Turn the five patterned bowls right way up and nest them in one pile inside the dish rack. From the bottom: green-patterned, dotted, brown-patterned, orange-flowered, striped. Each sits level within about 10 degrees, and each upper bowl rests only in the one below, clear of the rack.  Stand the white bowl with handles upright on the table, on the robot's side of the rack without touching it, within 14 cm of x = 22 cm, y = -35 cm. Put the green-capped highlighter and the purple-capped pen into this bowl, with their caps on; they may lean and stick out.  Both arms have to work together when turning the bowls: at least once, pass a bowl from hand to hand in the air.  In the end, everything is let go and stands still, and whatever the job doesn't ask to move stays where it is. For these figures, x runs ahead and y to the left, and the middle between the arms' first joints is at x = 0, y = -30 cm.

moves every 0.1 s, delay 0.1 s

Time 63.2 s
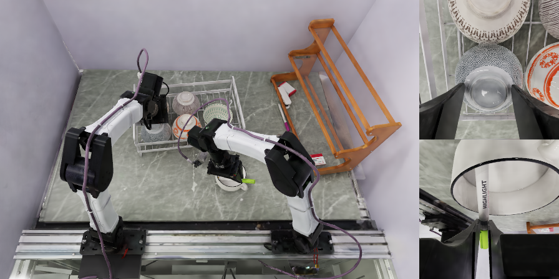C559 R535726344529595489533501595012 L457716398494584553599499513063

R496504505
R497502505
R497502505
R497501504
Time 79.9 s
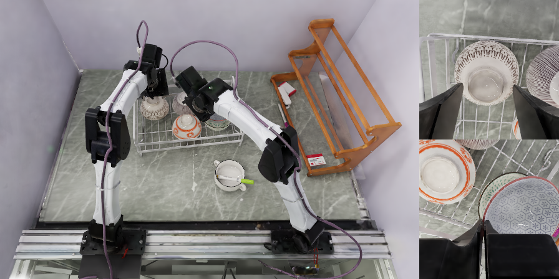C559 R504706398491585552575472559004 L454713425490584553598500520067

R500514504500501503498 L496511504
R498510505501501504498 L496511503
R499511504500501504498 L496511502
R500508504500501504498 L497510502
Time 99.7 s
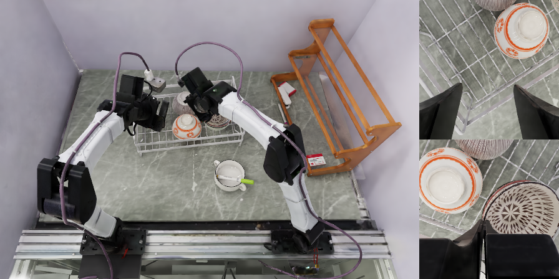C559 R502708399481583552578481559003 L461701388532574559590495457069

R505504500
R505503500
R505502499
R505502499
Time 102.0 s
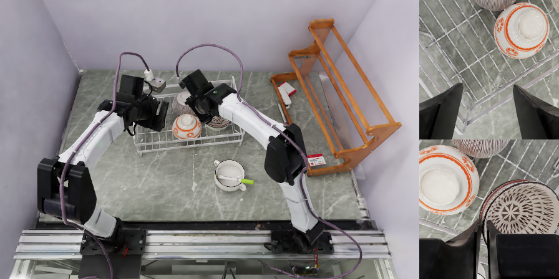C559 R504710400482583553578479559024 L461701388532574559590495457065

hold
hold
R498499500
R498499500
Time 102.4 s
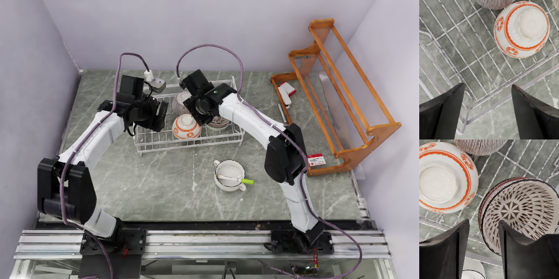C559 R504710400483584552578479559041 L461701388532575558590495457063

R498494500 L500499501
R498490499
R498478497 L501499501
R499469496
R503466496499500504500 L501499500
R507470497498500506500 L501499500
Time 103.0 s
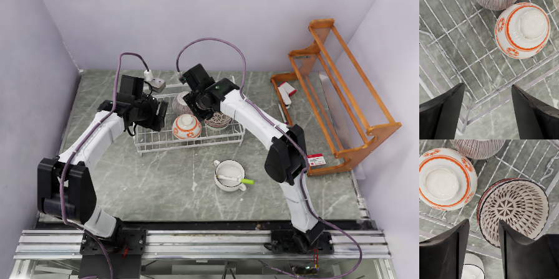C559 R504702400481582554579479558041 L461701388532574559590495458063

R513481497495501511500 L504500501
R515483501495501517500 L506500502500501500500
R513482503495501523500 L517501507499501501500
R509484504496501526500 L527502511
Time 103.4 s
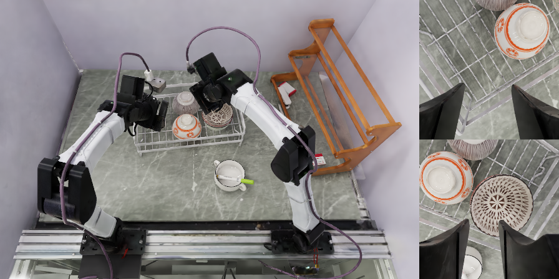C559 R509694400475581553581488557041 L462701388532574559591495458063

R501486507497500528500 L538502518499501503500
R496489507497499528500 L542499522500501503500
R491494506498499523500 L532495521
R492492507498499524500 L530496520500498502500
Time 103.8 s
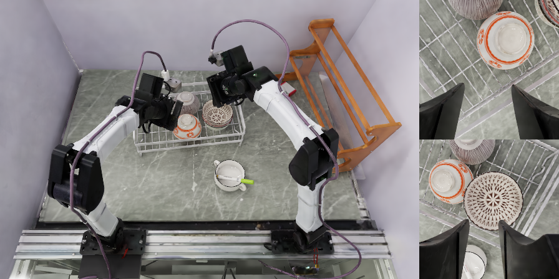C559 R516688402460575552584508554041 L474704392532577555589496454063

R493489507498499525500 L531498520500497503500
R493491505498498521500 L525497518500498503500
R497487507499499523500 L523504513499499503500
R497485507499499525500 L517508511498499503500
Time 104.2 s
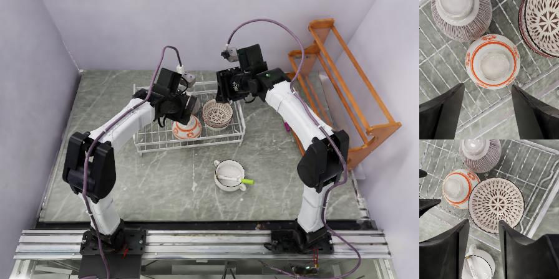C559 R518686404448568552582524552041 L484704397531576556589498454063

R499485506498498528500 L512511513498498502500
R501482509498499529500 L509515514
R497485507499498523500 L506511509
R493485505500497522500 L506507509
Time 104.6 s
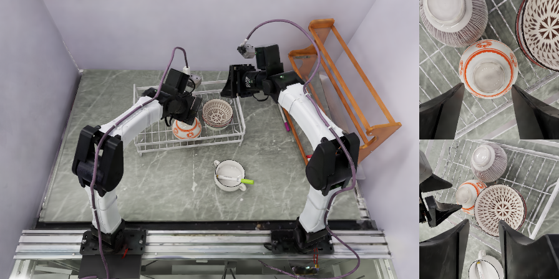C559 R522682407436557552577542548041 L486709399529579554589498455063

R492487503500496520500 L506504510
R494489502500496519500 L507504511
R496491502500497516500 L506505509
R497491502500498514500 L505507507
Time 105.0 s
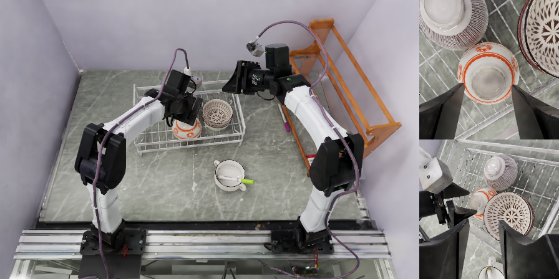C559 R522678408428546552569554547041 L487711401529579555590498456063

R496491501500497514500 L504507506
R497491501500497514500 L504509506
R498494501500497512500 L504510505
R498496501500497510500 L503512503
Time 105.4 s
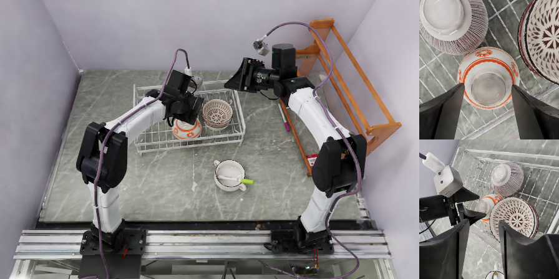C559 R523676409424539553564561546041 L488712403529578556590498456063

R496497499500497509500 L502512502
R495498498500497508500 L502510501
R495500498500497506500 L502509500
R495501498500497504500 L501508500
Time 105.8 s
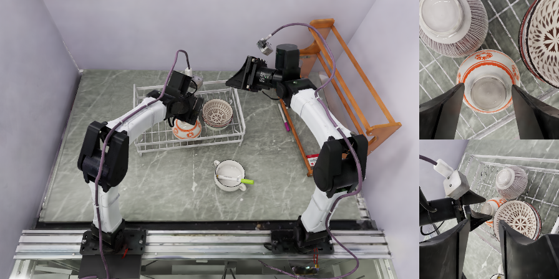C559 R524674410422534553560565546041 L488713403529577556590498456063

R495502498501497503500 L501508499
R496503498500497503500 L501508499
R496503498500497503500 L501507499
R496503498500497502500 L501505499
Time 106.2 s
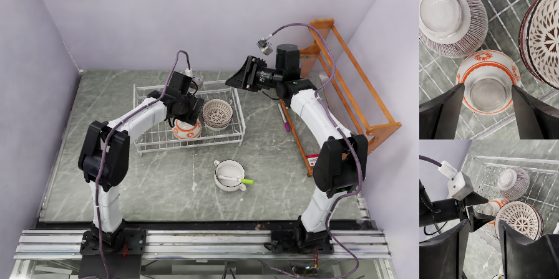C559 R523674410421533552559566547041 L489714403529578556590498456063

R497503499 L500502500
R499502500
R499503501
R500504501
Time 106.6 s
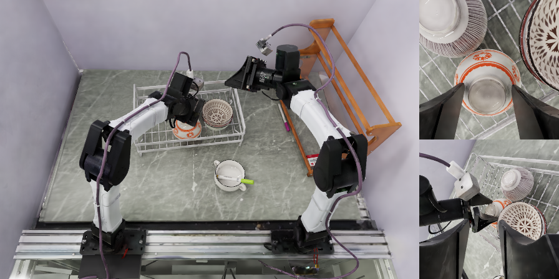C559 R523673409420531551556567549041 L489716403529578555590499456063

R500504501
R500504501
R500504501499501500524 L500499500500500500460
R500504501499501500524 L499499500500500500460
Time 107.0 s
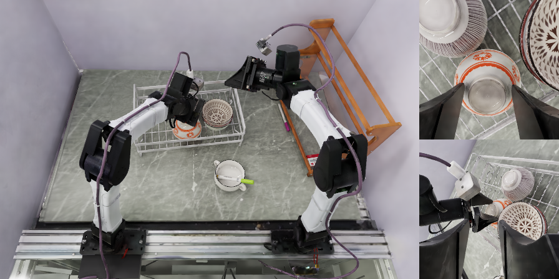C559 R522673409420531551556567549044 L489716403529578555590499456058

R500504501499501500517 L500499500500500500460
R500502501 L499500498499500500460
L499499498499500500460
L499500498499500501460
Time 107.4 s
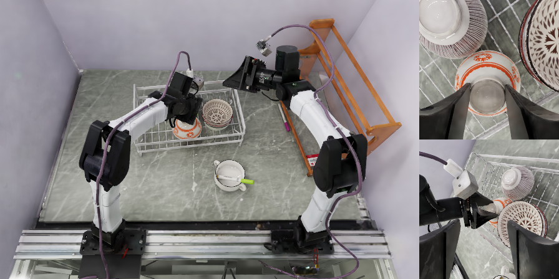C559 R522674409420531551556567548064 L489715404529578556590499456046

L499500498
L498496497
L496492496
L493481495
L490471493
L486457495
L485443498
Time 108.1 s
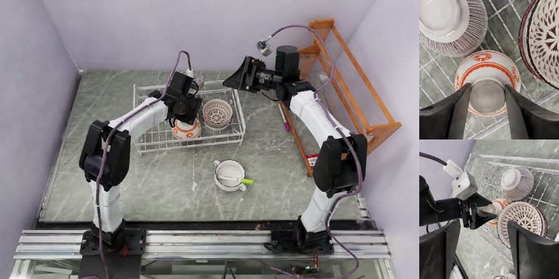C559 R523674409420531551556567548064 L488714402528579554590499456046

L482428508503500499490
L480418517505501498490
L482416522505501494490
L485424523502502491490
